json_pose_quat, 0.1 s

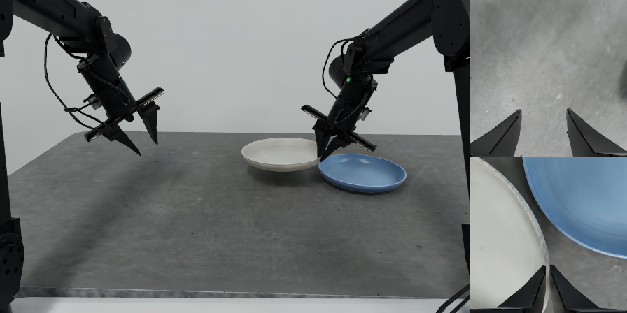R 433 -173 76, 22 29 -93, -57 -73 -37, 3. L 374 193 122, 24 -36 -90, 53 -73 43, 37. Camera -338 9 366, 94 1 -35, 1 -100 0
{"right": {"position": [0.433, -0.173, 0.076], "rotation": [0.178, -0.929, 0.319, -0.059], "gripper": 0.003}, "left": {"position": [0.374, 0.193, 0.122], "rotation": [0.211, 0.929, 0.299, 0.059], "gripper": 0.037}}

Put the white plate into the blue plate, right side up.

{"right": {"position": [0.429, -0.228, 0.083], "rotation": [0.198, -0.928, 0.310, -0.060], "gripper": 0.000}, "left": {"gripper": 0.038}}
